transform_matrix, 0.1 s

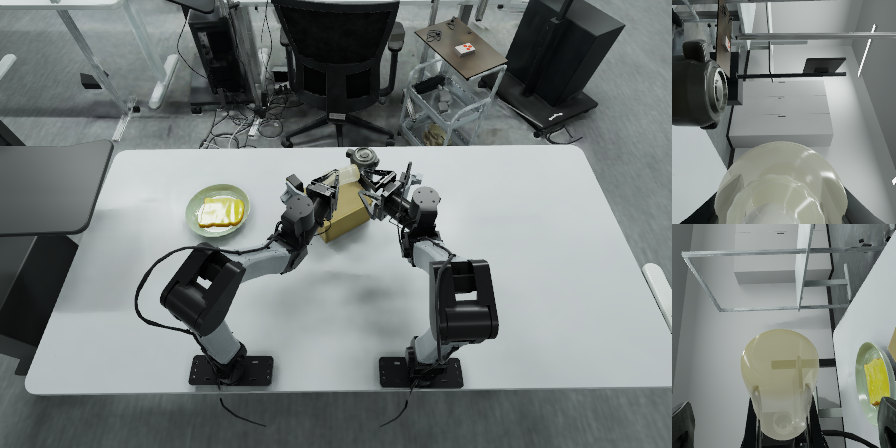R 408 -93 242, 69 73 -1, -1 0 -100, 85. L 420 -18 243, 91 -42 -1, 1 0 100, 36. Camera -176 -33 984, 53 1 -85, 1 -100 -1
right matrix: 0.725 -0.012 0.688 0.408 -0.688 -0.004 0.725 -0.093 -0.006 -1.000 -0.011 0.242; gripper: 0.085
left matrix: 0.421 0.007 0.907 0.420 0.907 -0.004 -0.421 -0.018 0.001 1.000 -0.008 0.243; gripper: 0.036

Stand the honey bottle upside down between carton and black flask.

right matrix: 0.707 0.005 0.707 0.422 -0.707 -0.012 0.707 -0.084 0.012 -1.000 -0.004 0.246
left matrix: 0.422 0.004 0.907 0.420 0.907 -0.003 -0.422 -0.018 0.001 1.000 -0.005 0.243; gripper: 0.032
